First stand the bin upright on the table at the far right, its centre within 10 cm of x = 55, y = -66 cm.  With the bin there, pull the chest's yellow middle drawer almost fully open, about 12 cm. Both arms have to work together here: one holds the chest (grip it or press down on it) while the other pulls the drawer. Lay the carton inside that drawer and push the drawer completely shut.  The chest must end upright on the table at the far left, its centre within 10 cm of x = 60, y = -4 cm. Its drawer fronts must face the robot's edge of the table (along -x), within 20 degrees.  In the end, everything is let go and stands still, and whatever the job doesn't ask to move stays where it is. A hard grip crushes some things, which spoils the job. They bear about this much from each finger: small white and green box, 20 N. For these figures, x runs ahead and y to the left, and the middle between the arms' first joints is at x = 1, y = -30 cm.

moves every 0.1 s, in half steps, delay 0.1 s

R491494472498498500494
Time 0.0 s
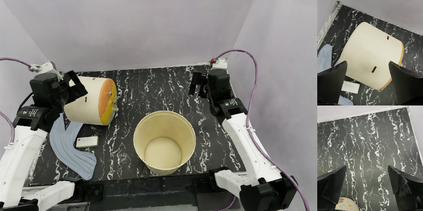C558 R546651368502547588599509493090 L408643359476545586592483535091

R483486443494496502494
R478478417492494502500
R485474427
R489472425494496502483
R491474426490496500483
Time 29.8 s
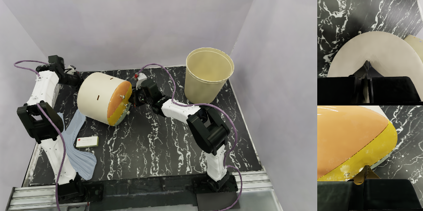C558 R459687375425541552566541564000 L413687393546580537564441548000

R534432504533490512500 L632480468481514469500
R528430503536490510500 L626484470479514471500
R534430500540488510500 L631486472479514473500
R552438494536492508500 L599488485483512479500
R562444493530496507500 L560494493485508483500
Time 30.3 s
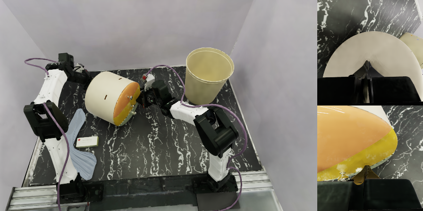C558 R469687375423538552564535569000 L424686395548579537564439547000

R566452495524500505500 L514500499487504487500
R570470493516502501500 L472510505488498491500
R566488491508504496500 L456516508490494494500
R557498485506500494500 L448494494498500498500
R545500478508496494500 L453468476506508500500
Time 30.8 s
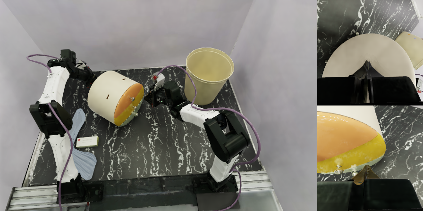C558 R479683375423531556564531571000 L425684398550579535563439547000

R539498474510492494500 L466448466512514501500
R531496475514490497500 L476430455520518501500
R525492477516490497500 L481408445528522499500
R521490479518490499500 L483392437534522500500
R517490477520488499514 L485384435542524502500
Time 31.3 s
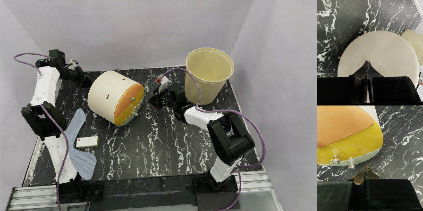C558 R484685372422531554562528573000 L415679393549578538568438540000

R517488477522486499506 L489394435544526502500
R517486481520488499505 L494424452536524502500
R515486479520488499500 L502432456538526504500
R513486477522488499508 L506434458540530504500
R511488473522486499516 L518434453544534506500
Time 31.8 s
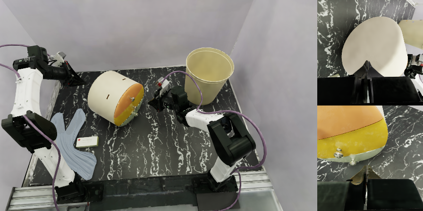C558 R484685369418527551556523579003 L411662383551571548574435518000

R511490473524486497514 L526422455550536508500
R509488474524486497516 L544422462549540512500
R507488474524486499511 L559426473547542514500
R505486474522486499518 L577440486541542514500
R503488476522488499512 L596450495535544516500
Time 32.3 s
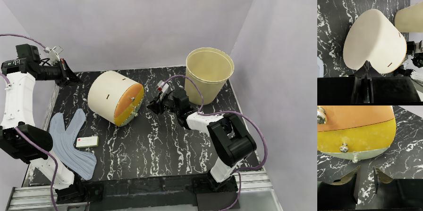C558 R484685366414522546550515585029 L414651377554564555580441488000

R505490478518490499508 L586456500529536511500
R503492480516492499513 L584454506527532511500
R501494480514492497512 L580466510521526513500
R501494482512492497509 L580476512515524513500
R501498482510494496500 L567496513507520512500
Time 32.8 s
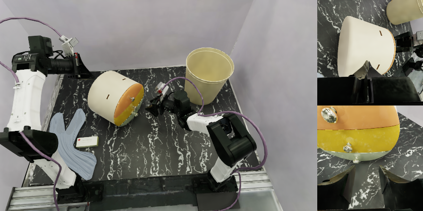C558 R483684365412518544546508588050 L431642377561558553579453461000

R501500480510494496509 L555518513502516510500
R499500480508494498509 L541532512498512510500
R501502480508494496506 L538530510500510508500
R503504480506494496500 L538522510502510508500
R503508480504496496500 L533516512502508506500
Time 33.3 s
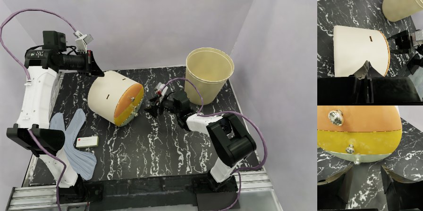C558 R482683365411516543544505590059 L440641379563559550577459451000

R503508480504496496500 L527516515504508506500
R503508480504496496500 L525516515502506504500
R505510482504496496500 L523518513502506504500
R505510482504496496500 L526514511502506504500
R505510482 L523512513504506504500
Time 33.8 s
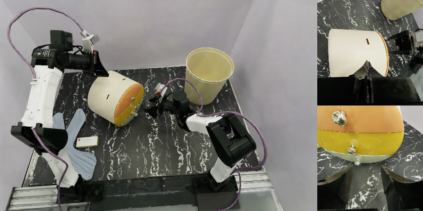C558 R481682364411515542543503590059 L445642379563561548576463447000

R505512482 L519512513
R505508484 L514512511
R502498490 L510512510
R502490496 L507512512
R500490498 L510512510
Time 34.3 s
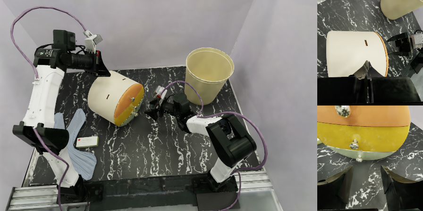C558 R482685362410517541542502591059 L446642379563561548576464445000

L510512510
L508510510
R500506500 L506510508
R500506500 L502508506
R502506500
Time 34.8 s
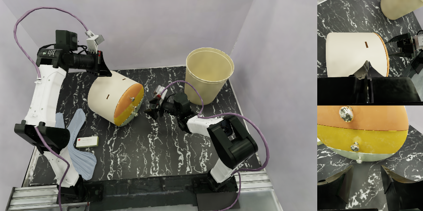C558 R482683362410516541541500591059 L447643380563561548575465445000

R502506500
R500506500
R500506500
R500506500
R500506500
R500504500
R500504500
R500504500
hold
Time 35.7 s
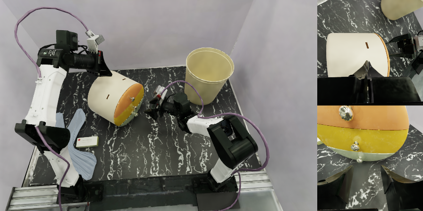C558 R482683362410516541541501591059 L447644381563561548576465445000

hold
R479502481500508500490 L492516490
R458504462500518500490 L483532481
R456502460500518500493 L483530477
R452482490504524504493 L487498485510500498500
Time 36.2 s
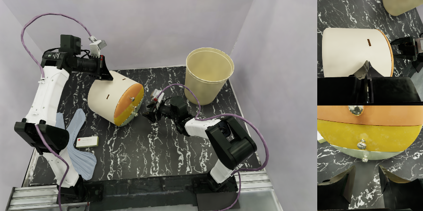C558 R477687356410520540541502591050 L447651379563564544576462446000

R455464530508530508494 L488480493514500497500
R462462552510530508495 L490490500512500497500
R457462554510522508500 L492498500508498496500
R468474549506516508500 L492504498506498498500
R478480543504512506500 L492512498
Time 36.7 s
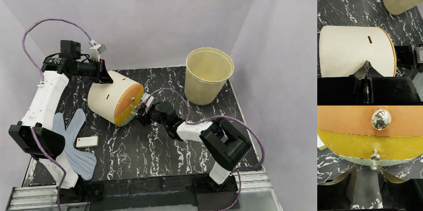C558 R468687355414520547548501588044 L447653378564561546575464444000

R484480535504510506500 L490520496
R489480527506508506500 L490530496
R491482522504506506500 L484534489486496503500
R493484518504506506500 L481538487476494507500
R493482518504506506460 L481538485474494509500
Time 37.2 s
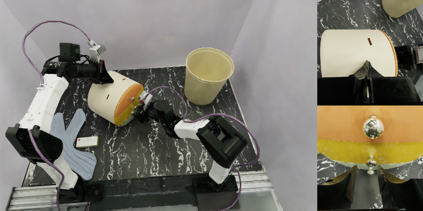C558 R467686358415520549550501586044 L447653379565558549574466442000

R493482518504506506460 L481538485476494507500
R493482516504504506470 L481538485478494507500
R492472508508498508500 L483536485480496505500
R492472508508498508500 L483536485480496505500
R496478506506498506500 L485536485480496505500
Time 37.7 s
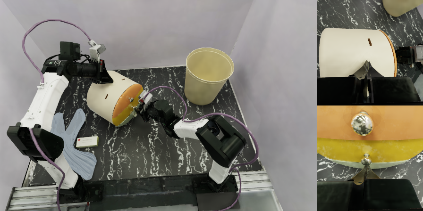C558 R467687359417520552553501585000 L447653379564560548575466443000

R496478504506498506500 L485536485480496505500
R512478495506498506500 L485534487482496505500
R531478483506498506500 L485534487484496505500
R554478468506498506500 L485534487484496505500
R572476455506500506500 L485534487484496505500
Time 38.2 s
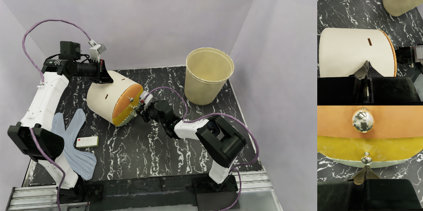C558 R469688358417521551553501585000 L447653379564560548575465443000

R582466456508500508500 L485534487484496505500
R582464456510498508500 L485534487484496505500
R578472456508496506500 L485534487484496505500
R574480453506496504500 L485534487484496505500
R568486453506494504500 L485534487484496505500
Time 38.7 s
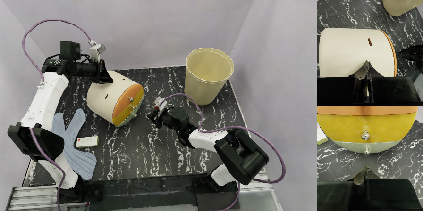C558 R484685350417518553555502584000 L447653379564560548575465443000

R564492453504494502500 L485534487484496505500
R544500466 L485534487484496505500
R525506477 L485534487484496505500
R509510486498494496500 L485534487484496505500
R509516488498496496500 L485534487484496505500
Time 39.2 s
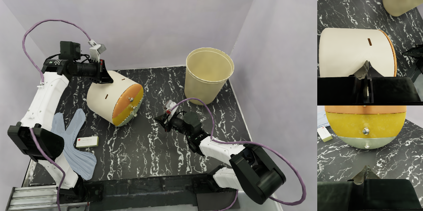C558 R492682345416514553554501584000 L447653379564560548575465443000

R510516490498498496500 L488504489488496503500
R510514492 L490474492492498502500
R508510492 L492446492498498500500
R506504496 L477440469504506504500
R502498498 L467436444512514511500
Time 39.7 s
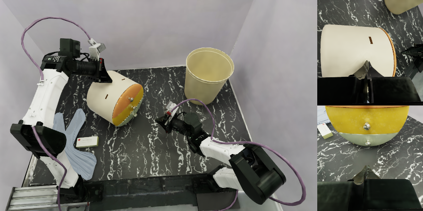C558 R493684343416516552553502585000 L446651379562564545576464446000

L467448442512514511500
L461464430514518511500
L460470422518522511500
L454476412522524511500
L452484412522526509514
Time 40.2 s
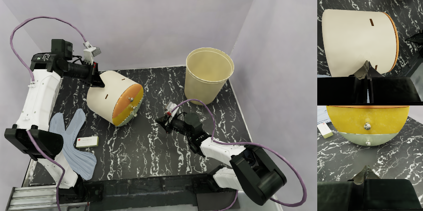C558 R493684343416516552553501585000 L437652370560570540575470440000

L456494418522530509507
L462502424522532507506
L463512428520534507510
L465518428520536505515
L467516432522536505511
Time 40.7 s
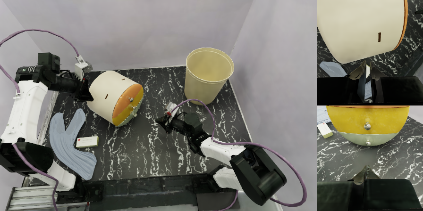C558 R493684343416516552553501585000 L425658356557574535568480430014

L467518436522538505517
L469522440524540507517
L469522442522540507512
L469530444520540507518
L466532448520540507517
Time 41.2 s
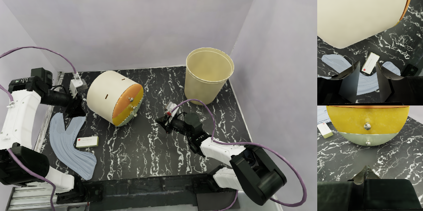C558 R493684343416516552553501585000 L415668345557578527555488417038

L468532452518538509512
L466536454518538509519
L464540454515538513519
L464540454513536513513
L464544454511536513510
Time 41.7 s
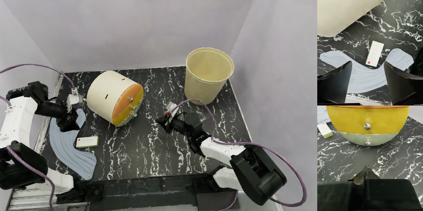C558 R493684343416516552553501585000 L406679337557580519537495407070

L466548456510536510509
L468548456510534508507
L479534469508526506500
L489532479508522504500
L499530488508518502500
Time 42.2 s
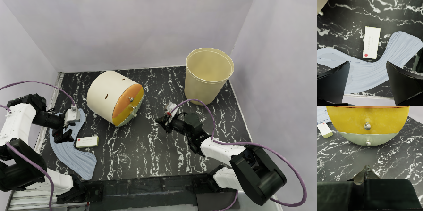C558 R493684343416516552553501585000 L399690330555583510520498402080

L500532490506514500500
L500528492506510500500
L500522496506506498500
L500520496504506498500
L500518496
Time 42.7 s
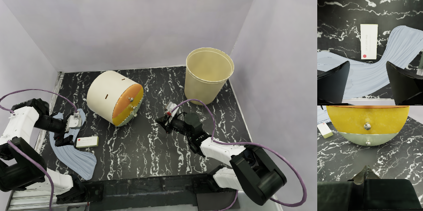C558 R493684343416516552553501585000 L399696328554584506512500401080

L502516496
L504516494502502498500
L504514494
L504508496
L504504498
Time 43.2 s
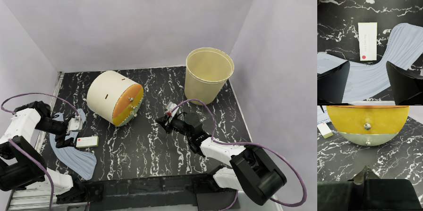C558 R493684343416516552553501585000 L398699327554584506509501400080

hold
L504498498
L506498496
L506498494
L506498494
L506498496
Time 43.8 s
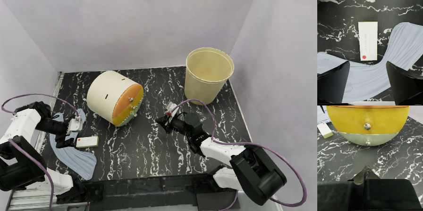C558 R493684343416516552553501585000 L398700327553584506508502400080

L506496500
L506494500
L506494500
L506494500
L504494500
L504496500
L502496500
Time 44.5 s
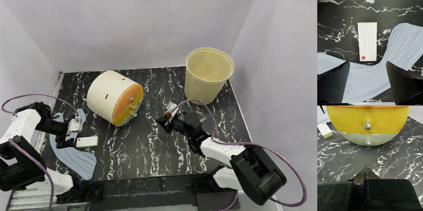C558 R493684343416516552553501585000 L398700327554584506509501400080

L502496500
hold
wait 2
L506470506
L513442515504498500500
L517414525506496500500
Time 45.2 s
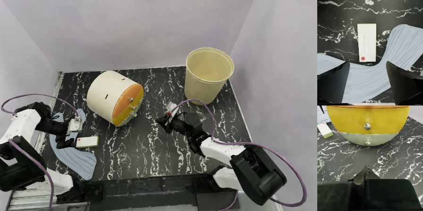C558 R493684343416516552553501585000 L399699327555583506510501400080

L515426523508496500500
L527430523506496498490
L537436524504494496490
L544426536508492494493
L534438534508492496500
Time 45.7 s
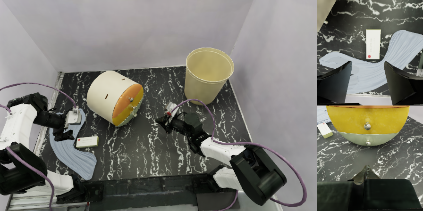C558 R493684343416516552553501585000 L403686331555583511511506401071

L539438532510490492478
L542436534510488490478
L552428542515488489484
L542438538514490491500
L544438540514490491481
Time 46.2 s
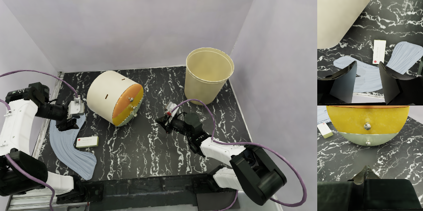C558 R493684343416516552553501585000 L410674337557580519516511402049

L546438548514488491481
L553428561517488489487
L541442556516490491500
L541444562514490491486
L543448568512490493486
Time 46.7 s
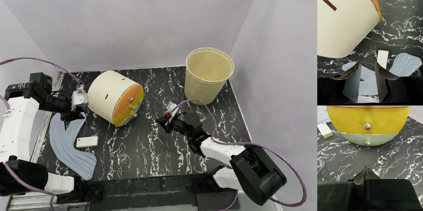C558 R493684343416516552553501585000 L419664341560576525522515404028

L552440581512490493490
L541456574510492492500
L538462576508490492491
L540464580508490494491
L552452591510492494494
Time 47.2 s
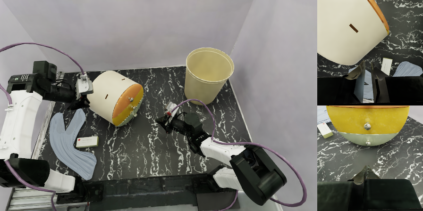C558 R493684343416516552553501585000 L426655349562573530526517405009

L542460580512494497500
L538466580510492496495
L538468582508490496495
L548460594510490496500
L538472580508492498500
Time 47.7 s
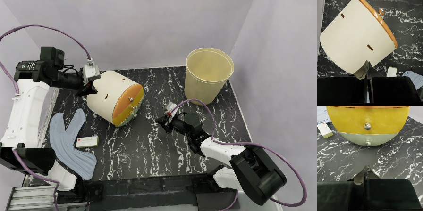C558 R493684343416516552553501585000 L435646360565568533529519406000

L536484580506490498500
L538490582504488498500
L548484594508488496500
L536518578506490498500
L518552553504492500500
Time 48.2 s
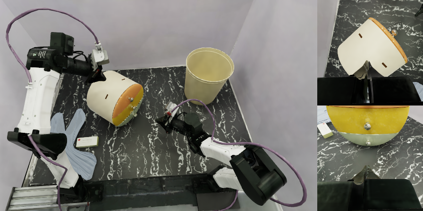C558 R493684343416516552553501585000 L444641372567564537531520407000

R473498515500500500514 L502556534504492504500
R449496528500500500511 L498524534514494503500
R434496537500500500510 L500482540526494501500
R424498542500504500517 L498480536526494503500
R426496547502508500517 L498492532522494503500
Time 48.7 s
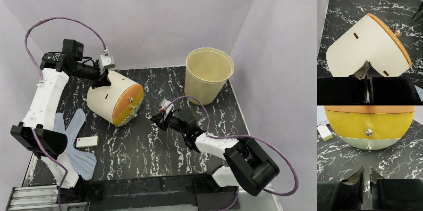C558 R487684347415517550551501586013 L446653373567567532533513406000

R430492547502508502513 L498496532520496503500
R436492545502508502516 L498496532520496503500
R448496542500510504516 L498500532518496503500
R454498536500508502511 L498504532516496505500
R463502526500508502500 L498506532514496505500
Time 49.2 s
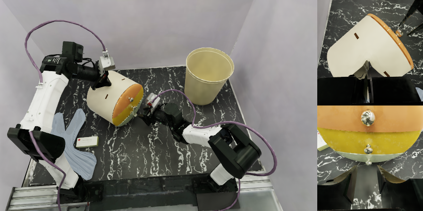C558 R474683354416517552552500585042 L446653373567565535533516407000

R469502523500506502500 L498510532512496505500
R471504519 L499516530512496505500
R473506517 L499518530512496505500
R475506515 L499522530510496504500
R479508511 L498522532508496504500
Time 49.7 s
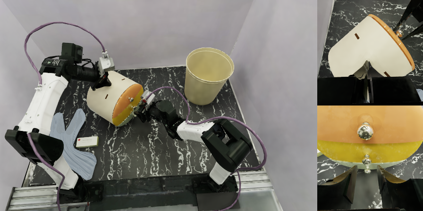C558 R469682358417516553554499584043 L446653373567564536533518407000

R479508511 L497526528500494508500
R479508511 L493530524494494510500
R478508509 L491532522489492512500
R484510505 L491530522489492512500
R488512503 L491530522491492512500
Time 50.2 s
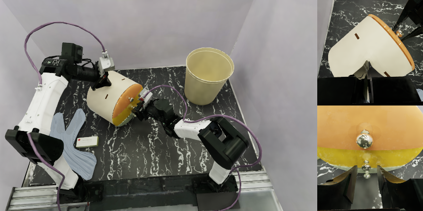C558 R466682360417515553554499584043 L446653373567565536533517407000

R492514502 L491530522494494510500
R492514502 L491530522496494510500
R492514502 L493530522496494510500
R492514502 L493530522496494510500
R494512502 L493530522498494510500
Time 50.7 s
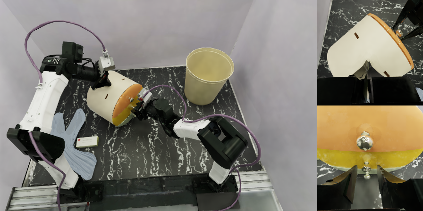C558 R466682360417516554554499584043 L446653373567566535533515407000

R496506500 L493528520498494510500
L493528520500496508500
L493528520500496508500
L493528520500496508500
L493528520500496508500
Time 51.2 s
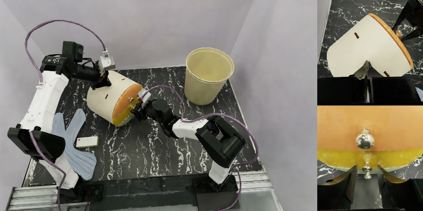C558 R465683360418516554555500583043 L446653373567566535534515407000

L493528520500496508500
R498498500 L493528520500496508500
R498496502 L495528520500496508500
R498496502500500500460 L493528520500496508500
R498498500500500500460 L493528520500496508500
R500502500498500498470 L493528520500496508500
R500502500500500498480 L495528520500496508500
R500502500500500498480 L493528520500496508500
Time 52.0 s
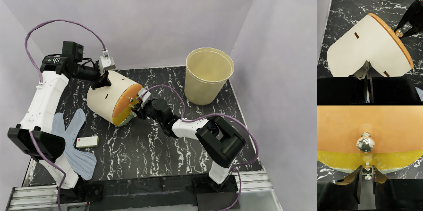C558 R465682361417516554555501584021 L446653373566566535534515407000

R500502500500500498480 L495528520500496508500
R519502489 L495528520500496508500
R537502478 L495528520500496508500
R560502463 L495528520500496508500
R579502448 L495528520500496508500
R587502442 L495528520500498508500
R587502442 L495528518500498508500
R585500444 L495528518500498508500
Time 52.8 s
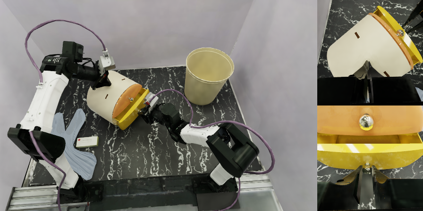C558 R475682354418517555556501583021 L446653373566566535534515407000

R581500446 L495528520500498508500
R574500451 L495528520500498508500
R570500455 L493528520500498508500
R550500468 L493528520500496508500
R531500479 L493528520500496508500
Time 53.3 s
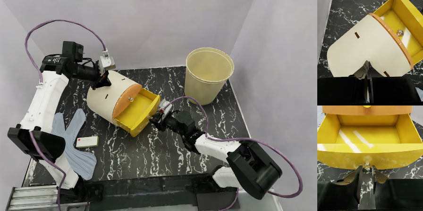C558 R488682345418518555556501583021 L446653373566566535534515407000

R514498491 L493528520500496508500
R510498494 L493528520500496508500
R510498494 L497498516506498506500
R510498494 L499468514510500504500
R510498494 L503438512516500501500
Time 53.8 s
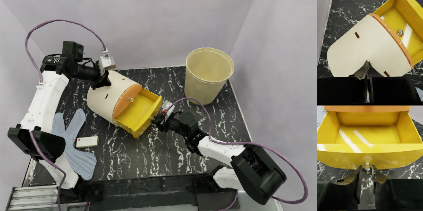C558 R490682344418518555556501583021 L446653373566566535534515407000

R506498496 L504438508516502499500
L487444477514504501500
L466458452510506504500
L453466436506508506500
L443472425508510506500
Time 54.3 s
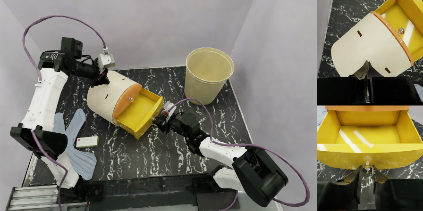C558 R491682343418517554555501583021 L443651373563570535534515407000

L440478423512510507500
L442490419512512505500
L463486442514512503500
L466492450514514501514
L468500452514516499511
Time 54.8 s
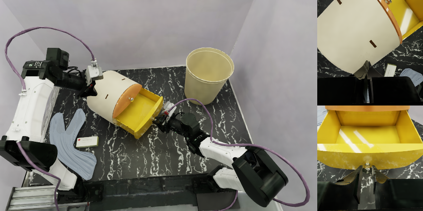C558 R491682343418517554555501583021 L431654360559575530531514406000

L459516442510516500510
L470500455512514497500
L476498457514514497517
L476504457512516497517
L468522446508516496512
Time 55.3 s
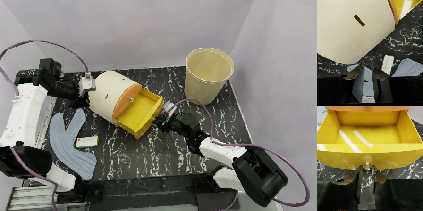C558 R491682343418517554555501583021 L422662351557578525527511404022

L478508461510514494500
L480512463510514496519
L478516465512514497519
L468530456508514498514
L476516467510512498500
